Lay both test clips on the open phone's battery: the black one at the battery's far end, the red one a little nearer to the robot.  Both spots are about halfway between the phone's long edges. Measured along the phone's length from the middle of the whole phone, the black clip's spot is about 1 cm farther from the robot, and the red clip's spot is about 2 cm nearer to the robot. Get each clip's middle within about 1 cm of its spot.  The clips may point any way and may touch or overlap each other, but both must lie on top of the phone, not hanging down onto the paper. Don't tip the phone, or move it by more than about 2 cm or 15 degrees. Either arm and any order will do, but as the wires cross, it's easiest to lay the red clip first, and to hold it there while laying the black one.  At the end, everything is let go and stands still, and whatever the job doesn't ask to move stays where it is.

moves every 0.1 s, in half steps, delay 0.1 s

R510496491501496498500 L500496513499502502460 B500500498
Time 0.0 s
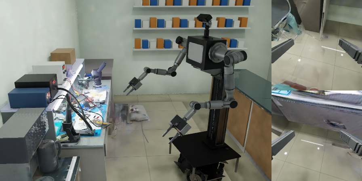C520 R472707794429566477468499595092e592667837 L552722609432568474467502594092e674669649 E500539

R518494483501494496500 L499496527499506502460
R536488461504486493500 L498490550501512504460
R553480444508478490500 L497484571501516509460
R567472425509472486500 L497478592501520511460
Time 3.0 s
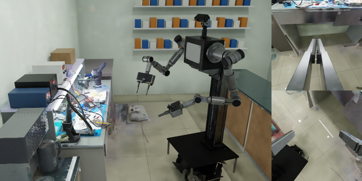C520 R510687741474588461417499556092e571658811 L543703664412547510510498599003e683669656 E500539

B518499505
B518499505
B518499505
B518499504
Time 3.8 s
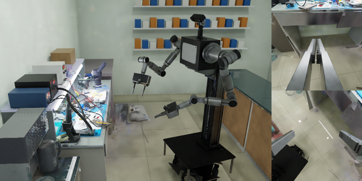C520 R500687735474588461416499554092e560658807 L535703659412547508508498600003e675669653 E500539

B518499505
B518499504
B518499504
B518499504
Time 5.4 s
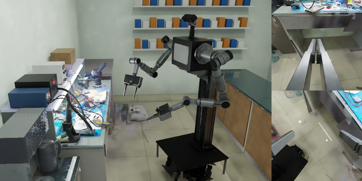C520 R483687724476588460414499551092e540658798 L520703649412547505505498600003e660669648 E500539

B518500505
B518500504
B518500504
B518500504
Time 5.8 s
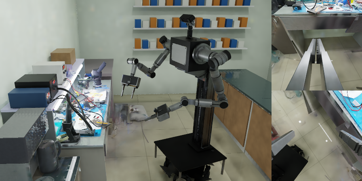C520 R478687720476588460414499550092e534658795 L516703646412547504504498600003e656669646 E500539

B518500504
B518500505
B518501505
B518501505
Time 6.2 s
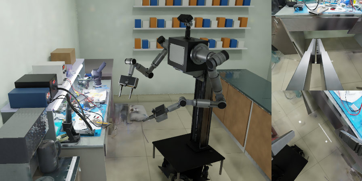C520 R474687717476588460413499549092e529658792 L512703644412547504503498600003e652669645 E500539

B518501504
B518500504
B518500504
B518500505
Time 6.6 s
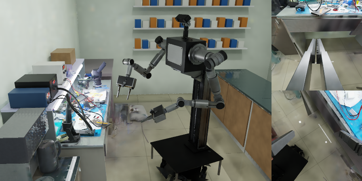C520 R470687714477588459413499549092e525658790 L509703641412547503502498600003e649669643 E500539

B518500504
B518500504
B518500504
B518501505
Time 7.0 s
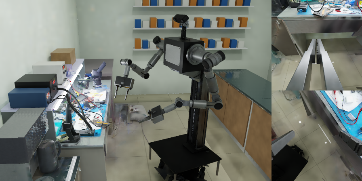C520 R466687711477588459412499548092e520658787 L505703638412547502501498600003e645669642 E500539

B518501505
B518501505
B518500504
B518500504
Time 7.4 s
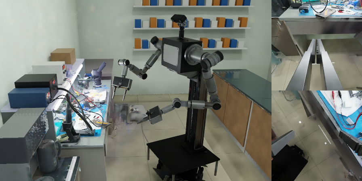C520 R461687708478588459412499547092e515658785 L502703635412547501500498600003e642669640 E500539

B518500504
B518500504
B518500505
B518500505
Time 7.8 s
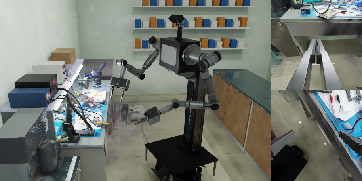C520 R457687705478588459411499547092e510658782 L498703633412547500499498600003e638669639 E500539

B518501504
B518501504
B518501504
B518500505
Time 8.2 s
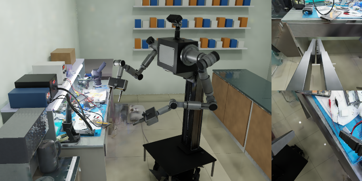C520 R452687701478588459411499546092e504658779 L494703629412547500498498600003e634669637 E500539

B518500505
B518500504
B518500504
B518500504
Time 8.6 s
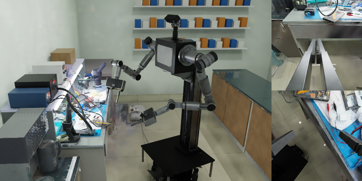C520 R449687698479588458411499545092e500658776 L491703627412547499497498600003e631669636 E500539

B518500504
B518501504
B518501505
B518501505
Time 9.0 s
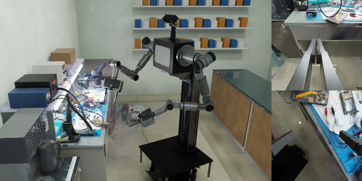C520 R445687695479588458410499544092e495658774 L488703624412547498497498600003e627669634 E500539

B518500504
B518500504
B518500504
B518500504
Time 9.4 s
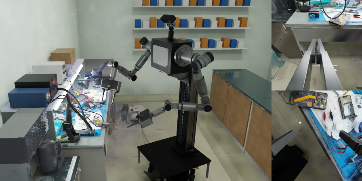C520 R440687692479588458410499543092e491658771 L484703621412547497496498600003e624669632 E500539

B518500505
B518500505
B518500504
B518501504
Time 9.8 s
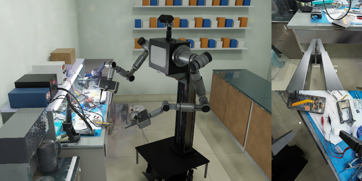C520 R436687688480588458409499542092e486658768 L481703618412547497495498600003e620669630 E500539

B518501504
B518501505
B518500505
B518500504
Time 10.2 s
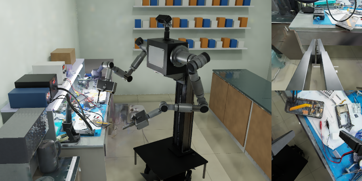C520 R432687685480588458409499542092e481658765 L477703615412547496494498600003e617669629 E500539

B513500503
B508500502
hold
hold
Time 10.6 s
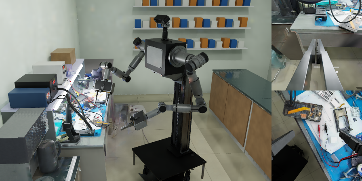C520 R429687683480588458409499541092e478658763 L475703613412547495493498600003e614669627 E500539

hold
hold
R494510494497500501460
R488520489495500502460
R481540481494498503460
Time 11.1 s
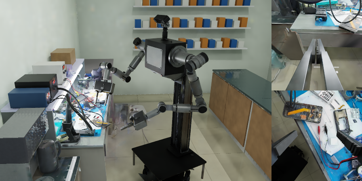C520 R429688681480588456409499541075e478659763 L475703613412547495493498600003e614669627 E500539

R476556473492496502460
R484564480493496501469
R491568488495498502482
R497552494497500501493
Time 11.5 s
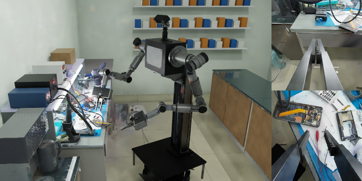C520 R424700677479585451408500539029e481661765 L475703613412547495493498600003e614669627 E500539

R500538496
R499518497
hold
hold
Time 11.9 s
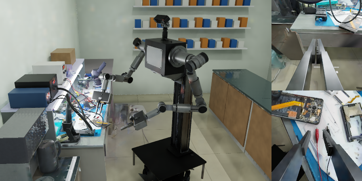C520 R424707676479584450408500539025e482662767 L475703613412547495493498600003e614669627 E500539

hold
R499508497
R497518496502500501500
R499522497
R499524497
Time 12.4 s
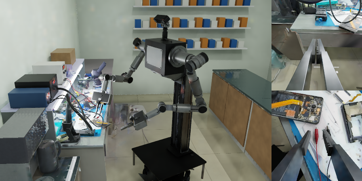C520 R423709676479584451408500539025e483662767 L475703613412547495493498600003e614669627 E500539

R499518497
R499510497
R501504498
hold
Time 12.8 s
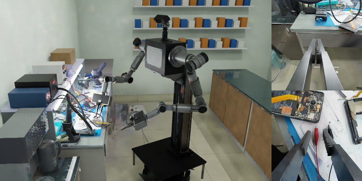C520 R423713675479585451408500539025e483662767 L475703613412547495493498600003e614669627 E500539

hold
hold
R500500500500498500482
R500500500500498500482
R499500502500500500492
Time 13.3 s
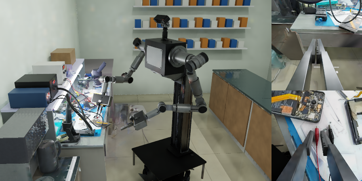C520 R423713675479585451408499538012e483662767 L475703613412547495493498600003e614669627 E500539

hold
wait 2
R501490498 L497498510501502503500
R502482496 L495494518500504504500
R509468487499492502500 L493488535500508509500
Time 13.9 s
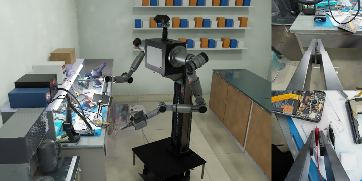C520 R424712675480585451408500538009e483661766 L474703615411545496495497600003e614668627 E500539

R517454477499486502500 L489482551501512512500
R529458459497482501500 L485476562500514516500
R539466441496476500500 L481472569500514521500
R541484433497476501500 L482474572499514518500
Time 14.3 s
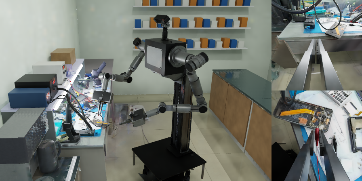C520 R428704669484584448404499527009e481660763 L471699626407536505504497600003e615668628 E500539

R541500429497476501500 L482472572499516518500
R529512438497484501500 L483474561499514518500
R517522448498494499500 L486480556500512516500
R508522464 L491488538501508510500
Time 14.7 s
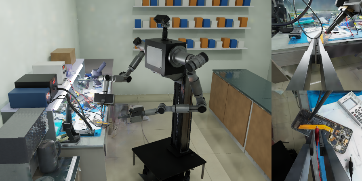C520 R436705655492583444401500514009e480656755 L468694640404523515515499599003e614669629 E500539

R504516480 L495490522499504506500
R499506493 L497496510
hold
hold
